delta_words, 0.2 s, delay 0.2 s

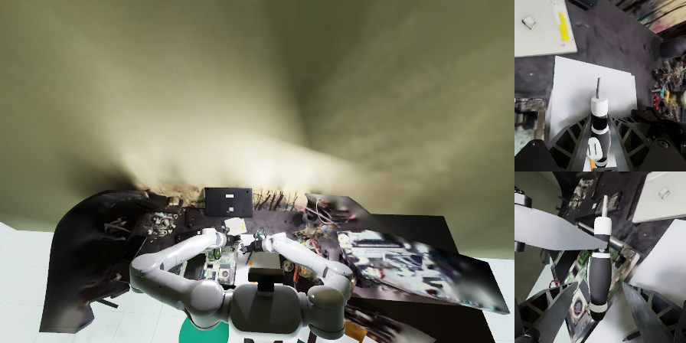R -104 1214 479, -83 55 9, 52 70 49, 48. L -121 1197 509, 57 78 27, 81 -59 -1, 19. Camera 1315, -1 74 67, 100 2 0

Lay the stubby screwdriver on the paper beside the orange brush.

R left 2 up 2 away 1 tipaway 0 close 41 L right 0 tipaway 0 close 13
